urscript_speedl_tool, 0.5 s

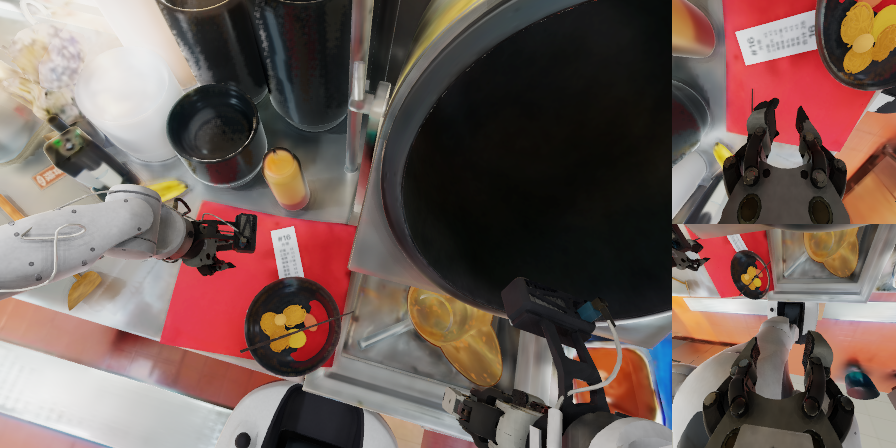R 146 428 -56, -18 97 14, 94 21 -28, 62. L -220 765 181, 35 94 1, 2 0 -100, 23. Camera 872, 0 95 32, 100 0 0

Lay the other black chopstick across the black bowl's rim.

speedl(in_tool([0.000, 0.000, 0.000, 0.00, 0.00, 0.00]), a=5) # right
rq_move(124) # right
speedl(in_tool([-0.167, -0.167, -0.016, -0.10, 0.00, 0.29]), a=5) # left
rq_move(203) # left
